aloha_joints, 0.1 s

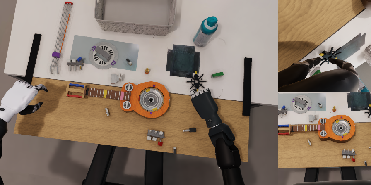R joints -27 -39 25 19 -91 -12 -22, 540 -250 33, 66 6 -75, 43 79 44, 18, tips -16 97 166, -15 141 177, -33 104 137, -39 104 115, -53 104 115. L joints -18 50 11 -20 26 0 -51, 406 331 174, 5 -52 -85, 91 -33 25, 43, tips 42 102 149, 42 169 146, 50 116 106, 63 116 91, 86 113 82. Camera 297 -33 1038, 20 3 -98, 14 -99 0
[-0.316, 0.879, 0.184, -0.347, 0.445, 0.008, -0.893, 0.72, 0.042, 0.102, 0.149, 0.042, 0.169, 0.146, 0.050, 0.116, 0.106, 0.063, 0.116, 0.091, 0.086, 0.113, 0.082, -0.479, -0.688, 0.430, 0.332, -1.596, -0.205, -0.380, 0.27, -0.016, 0.097, 0.166, -0.015, 0.141, 0.177, -0.033, 0.104, 0.137, -0.039, 0.104, 0.115, -0.053, 0.104, 0.115]

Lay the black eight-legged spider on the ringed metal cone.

[-0.316, 0.879, 0.184, -0.347, 0.445, 0.008, -0.893, 0.76, 0.042, 0.102, 0.149, 0.042, 0.168, 0.146, 0.050, 0.116, 0.106, 0.063, 0.116, 0.091, 0.086, 0.113, 0.082, -0.504, -0.734, 0.517, 0.374, -1.682, -0.162, -0.503, 0.35, -0.016, 0.098, 0.166, -0.015, 0.140, 0.177, -0.033, 0.104, 0.137, -0.039, 0.104, 0.115, -0.053, 0.104, 0.115]
